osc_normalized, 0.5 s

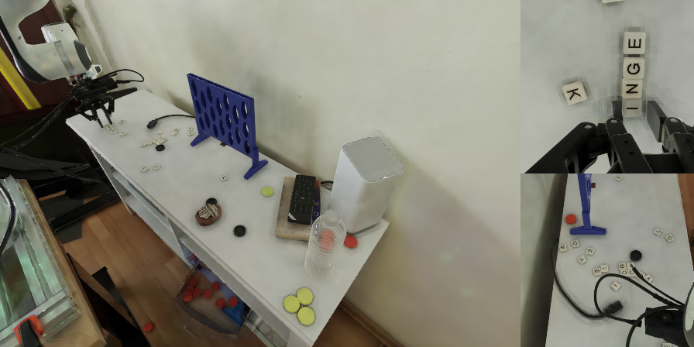R 376 488 18, 0 0 -100, -100 1 0, 29. Camera 186 -575 569, 50 52 -69, 70 -71 -3

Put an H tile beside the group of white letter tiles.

[0.016, -0.068, 0.183, -0.008, 0.007, -0.206, 0.36]
